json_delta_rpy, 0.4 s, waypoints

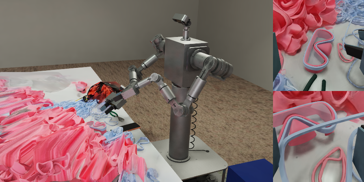R 568 -71 112, 83 25 -50, 29 -96 0, 54. L 514 73 258, 73 -44 -53, -52 -86 -1, 59. Camera 938 1617 883, -32 -88 -34, -94 34 0

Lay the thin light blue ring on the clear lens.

{"right": {"position": {"x": 32.1, "y": 77.9, "z": -10.3}, "rotation": {"roll": 0.0, "pitch": -0.3, "yaw": 6.8}, "grip": 0.63}, "left": {"position": {"x": -1.0, "y": -1.2, "z": 2.2}, "rotation": {"roll": 0.3, "pitch": -0.1, "yaw": -0.1}, "grip": 0.73}}
